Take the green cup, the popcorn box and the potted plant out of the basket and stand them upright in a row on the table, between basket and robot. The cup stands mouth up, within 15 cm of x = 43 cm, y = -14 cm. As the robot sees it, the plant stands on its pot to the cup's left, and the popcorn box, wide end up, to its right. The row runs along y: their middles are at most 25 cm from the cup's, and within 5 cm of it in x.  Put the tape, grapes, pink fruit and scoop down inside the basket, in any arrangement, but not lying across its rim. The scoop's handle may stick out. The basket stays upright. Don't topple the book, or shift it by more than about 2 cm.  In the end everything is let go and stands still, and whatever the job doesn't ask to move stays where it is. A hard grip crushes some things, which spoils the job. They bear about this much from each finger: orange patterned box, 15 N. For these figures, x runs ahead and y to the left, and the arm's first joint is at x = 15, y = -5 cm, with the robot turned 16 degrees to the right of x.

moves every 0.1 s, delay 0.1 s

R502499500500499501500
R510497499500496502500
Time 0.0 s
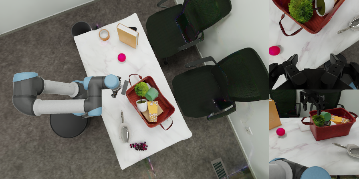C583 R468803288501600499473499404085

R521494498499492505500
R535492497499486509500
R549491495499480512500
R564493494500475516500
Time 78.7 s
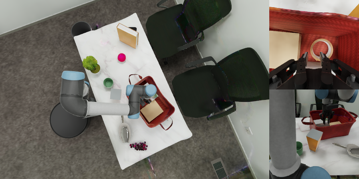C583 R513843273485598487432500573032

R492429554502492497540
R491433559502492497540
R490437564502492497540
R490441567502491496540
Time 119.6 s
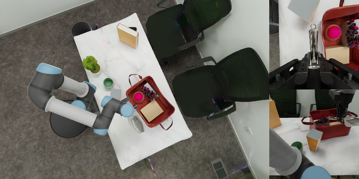C583 R489813252499600500586500551018

R541448565500475499490
R532460551500481499490
R522473536500487500490
R512484521500492500490
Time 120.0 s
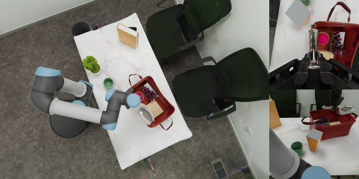C583 R498802265500600500575500566018

R506492511500496500490
R502496506
R501498504
R500499503
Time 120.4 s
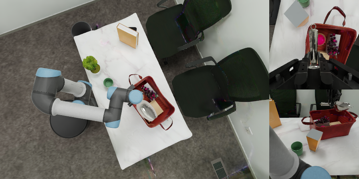C583 R500800267500600500573500568018

hold
hold
hold
hold
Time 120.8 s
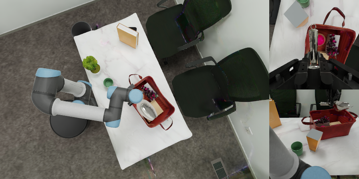C583 R500800268500600500573500569018

hold
R503507499
R512524498
R523550498
R532578499
R535602501
R532617503
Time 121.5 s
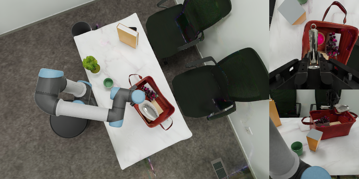C583 R506813268500600500573500568018

R525620505
R516609506
R509586505
R503558504
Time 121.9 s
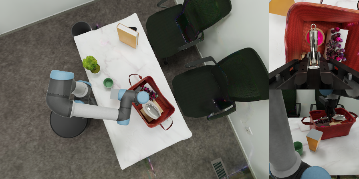C583 R512840269500600500573500568018

R501535503
R500519502
R500510501
R499505501
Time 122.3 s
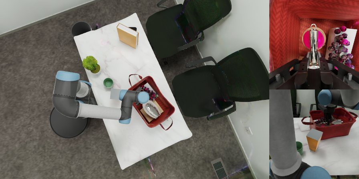C583 R512848269500600500573500568018

R499503500
R499502500
hold
hold
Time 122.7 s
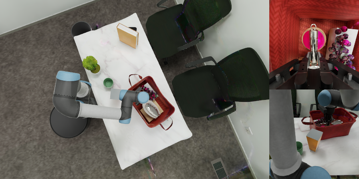C583 R512849269500600500573500568018

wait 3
R501502500
R501505500
R501506500
R500507500
R500505500
R500504500
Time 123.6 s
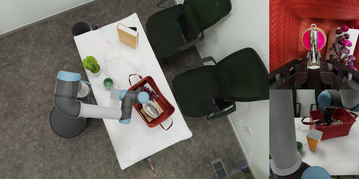C583 R512850269500600500573500568018

R500502500500501500518
R500501500500501500518
R500500500500501500518
R500500500500500500518
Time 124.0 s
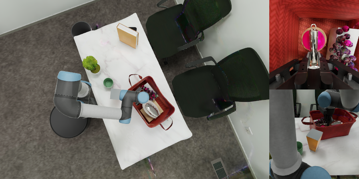C583 R512851269500600500573500568020

R500492500500500500516
R500483500
R500467500
R500452500
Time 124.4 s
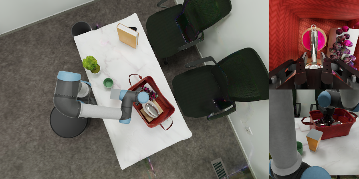C583 R512849269500600500573500568036

R500438500
R500428500
R500422501
R500419501
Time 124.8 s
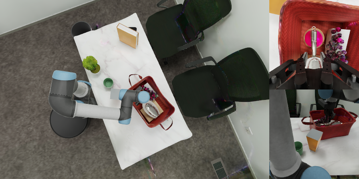C583 R512835269499600501573500568036

R500437501
R500455500
R500473500
R500485500
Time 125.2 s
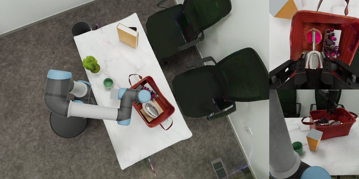C583 R512821269499600501573500568036

R500491500
R500494500
R500496500
R500498500
